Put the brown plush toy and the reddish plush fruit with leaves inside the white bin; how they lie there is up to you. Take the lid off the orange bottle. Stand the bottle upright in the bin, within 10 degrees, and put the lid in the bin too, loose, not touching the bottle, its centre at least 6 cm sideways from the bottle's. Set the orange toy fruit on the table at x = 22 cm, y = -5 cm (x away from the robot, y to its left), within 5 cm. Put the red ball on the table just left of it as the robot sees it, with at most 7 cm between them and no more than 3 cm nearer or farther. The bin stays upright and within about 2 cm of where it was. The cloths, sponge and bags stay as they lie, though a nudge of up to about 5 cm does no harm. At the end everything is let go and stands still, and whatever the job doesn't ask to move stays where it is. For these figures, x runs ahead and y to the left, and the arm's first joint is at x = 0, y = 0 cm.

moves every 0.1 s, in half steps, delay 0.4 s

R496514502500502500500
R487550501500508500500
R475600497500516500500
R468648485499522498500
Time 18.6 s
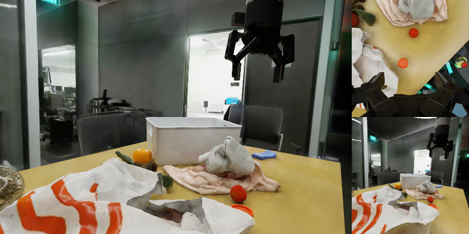C507 R545493376499600500600501508085

R466682471499526498500
R473698455499528498500
R483696442499530498500
R492676434499526498500
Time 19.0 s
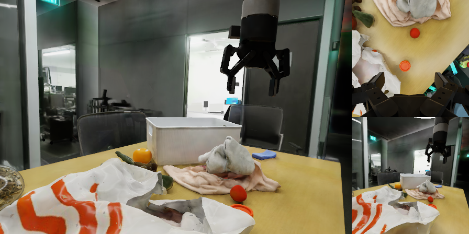C507 R542504376499600501600501502085

R501642439499522498500
R504592457499514498500
R504544479499508498500
R503514492
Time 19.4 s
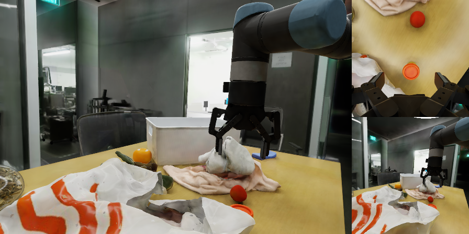C507 R537538368499600500599501484085

R504504498
R504504498
R504502498
R504502498
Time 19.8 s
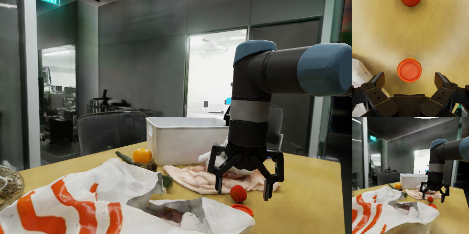C507 R537553362499600500597501476085

hold
hold
hold
hold
R497512499500498500487
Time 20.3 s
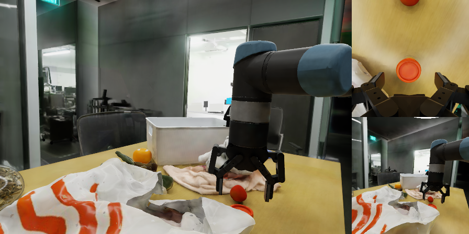C507 R538553361500600500597500476085

R496522500500498500487
R496532500499498498489
R498532501
R499526498
R499518498
R499512498
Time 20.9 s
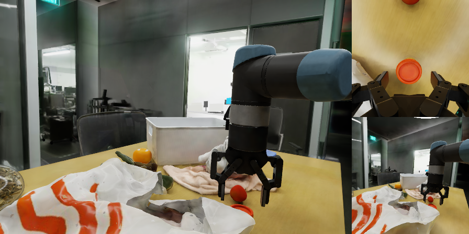C507 R537555361500600500597500477072

R500508500500500500460
R500504500500500500460
R500500500500500500460
R500500500500500500460
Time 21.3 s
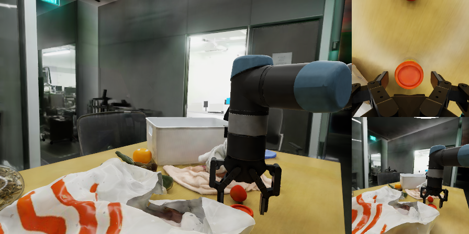C507 R537559361501600500597499477072

R500500500500500500460
R500500500500500500460
R500484500500500500460
R500470500
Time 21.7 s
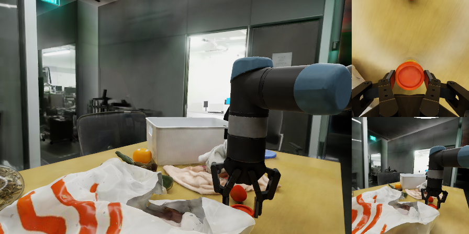C507 R537560361501600500597499477049

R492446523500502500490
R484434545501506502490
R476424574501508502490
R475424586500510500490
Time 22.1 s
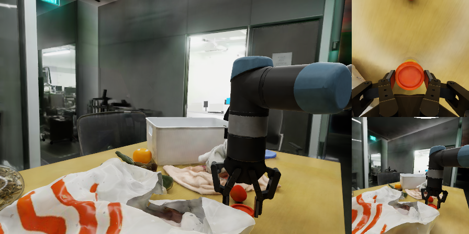C507 R537559361501600500597499477049

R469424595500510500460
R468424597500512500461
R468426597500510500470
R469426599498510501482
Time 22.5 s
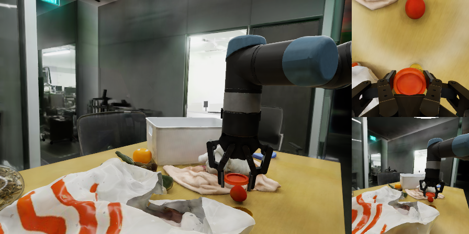C507 R535549368500600500597500474047

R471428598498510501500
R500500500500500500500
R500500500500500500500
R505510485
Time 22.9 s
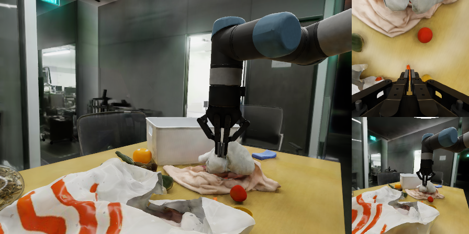C507 R529534387501600500595499467002

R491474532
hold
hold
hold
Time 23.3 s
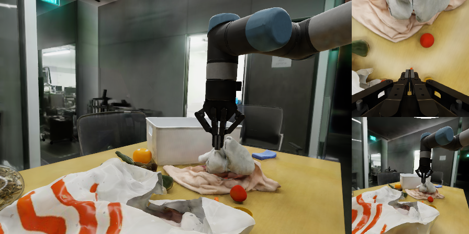C507 R528531392501600500594499466001

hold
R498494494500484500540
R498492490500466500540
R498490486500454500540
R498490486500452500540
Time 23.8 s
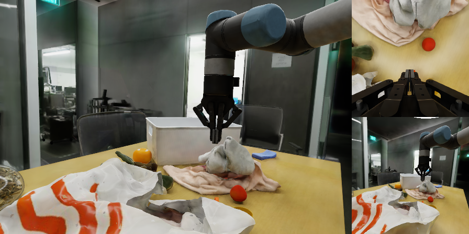C507 R528529394501600500594499465001

R498490484500454500540
R498490486500452500540
R500488485500454500536
R500490485500452500525
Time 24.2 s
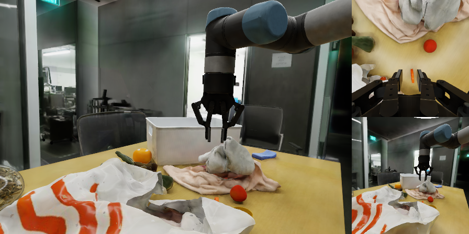C507 R527528392501600500599499484032

R500492489500470500513
R498496494500486500500
hold
hold
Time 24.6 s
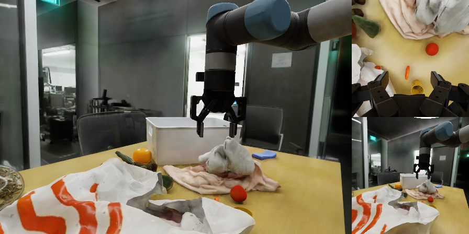C507 R527527390501600500599499513077

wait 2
R499504498500496500500
R498512496500488500500
R499522492500476500500
R497534488500464500500
R496544484500454500500
R496554480500446500500
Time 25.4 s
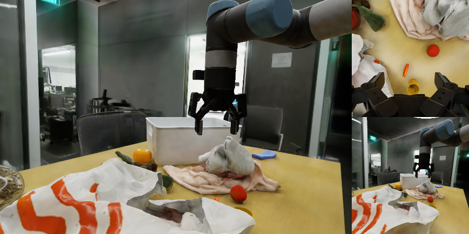C507 R527526389501600500597499524085

R497560477500440500500
R498564473498434501500
R499564472498432501500
R501562470498432501500
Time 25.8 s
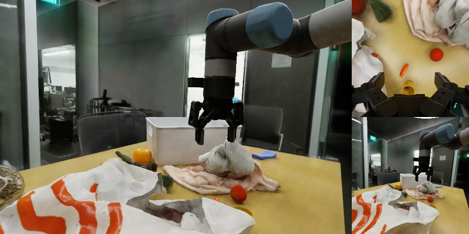C507 R527531387501600500591499542085

R501560470501436502500
R501556470501440502500
R501550471501448502500
R503542475500456500500
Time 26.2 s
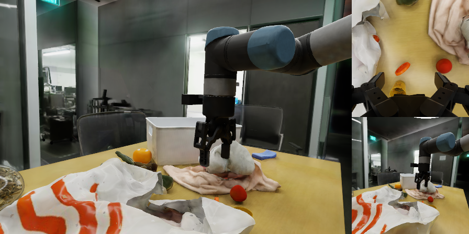C507 R526542383501600500568500573085

R502532480500466500500
R501520487500478500500
R501508493500490500500
hold
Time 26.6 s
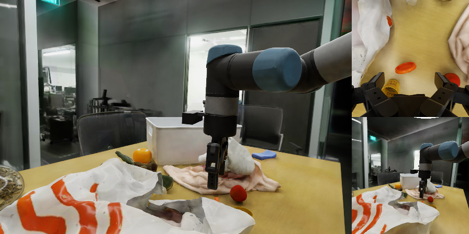C507 R527553377500600500533499594085

hold
hold
hold
R499514498498496501485
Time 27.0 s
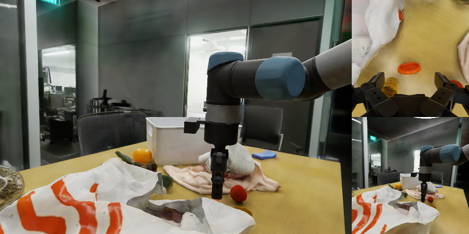C507 R527556375500600500521499598085

R500526500498494501485
R500534500498492501487
R500534500500492500500
R498534501500492500500
R498536501500492500500
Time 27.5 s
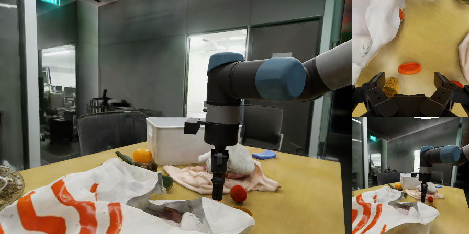C507 R527557375500600500519500598076

R500536500500492500500
R502528499
R502520499
R500512500
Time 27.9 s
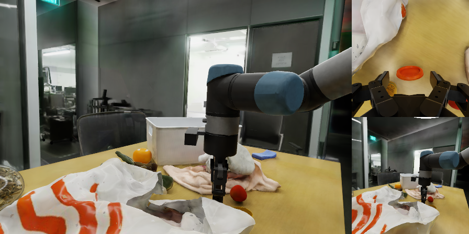C507 R527563375500600500514500599070

R500508500498500501460
R500504500498500501460
R500502500500500500460
R500500500499500498460
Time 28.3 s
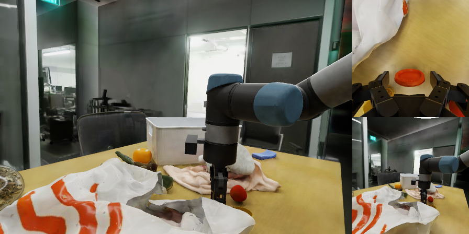C507 R527567375500600500511500599070

R500500500499500498460
R502500499500500500460
R500486500500500500460
R500470500
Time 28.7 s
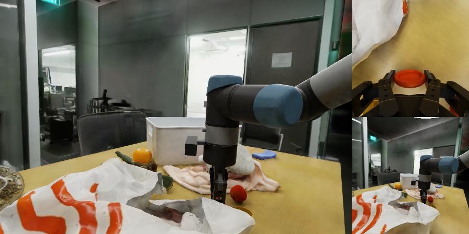C507 R527568375500600500511500599048

R493446526501510502490
R487430553505520507490
R479418586508532510490
R475416599509536511490
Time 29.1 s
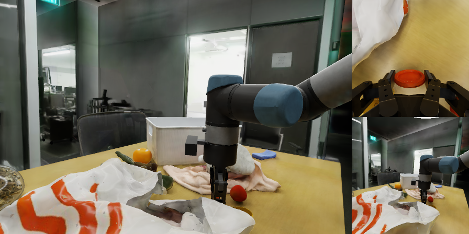C507 R527568375500600500511500599048

R473416608509540511490
R471418609510540513490
R471420609509540511490
R471422609509538511490
